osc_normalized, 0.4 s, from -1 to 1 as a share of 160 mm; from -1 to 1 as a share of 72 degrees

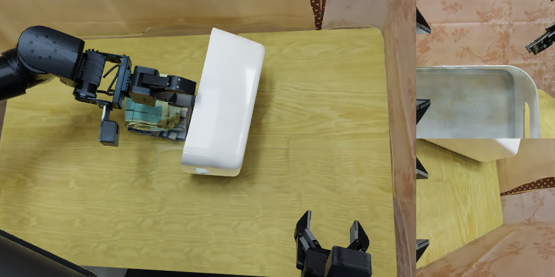R 249 -229 198, 81 13 -58, 15 -99 -1, 72. L 387 86 200, 20 -96 -20, -1 20 -98, 79. Camera 202 -126 871, 16 22 -96, 37 -92 -15

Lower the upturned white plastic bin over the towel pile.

[0.000, 0.000, 0.000, 0.000, 0.000, 0.000, -0.35, -0.096, 0.414, 0.065, -0.022, 0.011, 0.020, -0.49]
